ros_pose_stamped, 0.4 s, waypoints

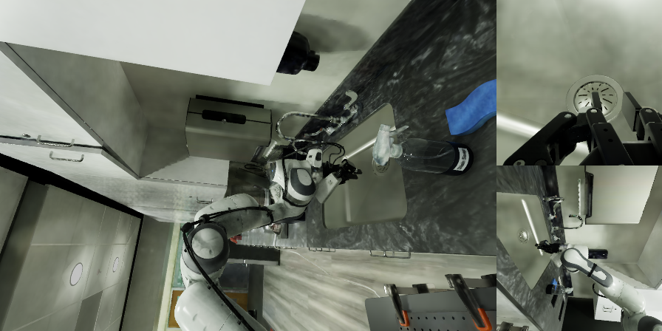R 614 121 -1, 9 4 -99, -19 98 2, 29. Camera 130 -600 555, 54 83 -14, 2 -18 -98
pose: {position: {x: 0.6142, y: 0.1208, z: -0.0009}, orientation: {x: -0.093, y: 0.994, z: 0.016, w: 0.048}}
gripper: {position: 0.0288}

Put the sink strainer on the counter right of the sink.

pose: {position: {x: 0.7004, y: 0.1410, z: -0.1253}, orientation: {x: -0.094, y: 0.993, z: 0.008, w: 0.077}}
gripper: {position: 0.0284}
